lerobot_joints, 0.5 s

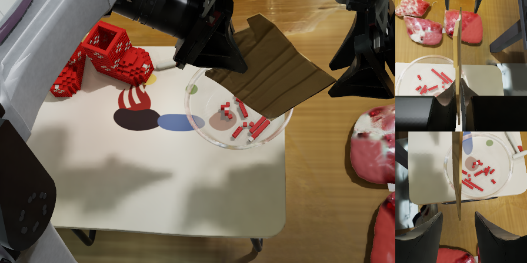R joints -2 96 83 -76 -59 -82, 302 -115 202, 4 85 -52, 99 -11 -10, 41. L joints -16 104 95 -68 59 62, 313 8 221, -12 -86 -50, -98 2 19, 2. Camera -12 -13 727, 40 13 -91, 5 -99 -12
{"right_j1.pos": -2.1, "right_j2.pos": 95.9, "right_j3.pos": 82.6, "right_j4.pos": -76.0, "right_j5.pos": -58.6, "right_j6.pos": -82.4, "right_grip.pos": 47, "left_j1.pos": -15.5, "left_j2.pos": 104.1, "left_j3.pos": 95.2, "left_j4.pos": -68.2, "left_j5.pos": 59.0, "left_j6.pos": 62.0, "left_grip.pos": 3}

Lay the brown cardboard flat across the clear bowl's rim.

{"right_j1.pos": 2.2, "right_j2.pos": 100.0, "right_j3.pos": 83.8, "right_j4.pos": -75.4, "right_j5.pos": -56.8, "right_j6.pos": -81.0, "right_grip.pos": 46, "left_j1.pos": -15.5, "left_j2.pos": 104.1, "left_j3.pos": 95.2, "left_j4.pos": -68.2, "left_j5.pos": 59.0, "left_j6.pos": 62.0, "left_grip.pos": 0}
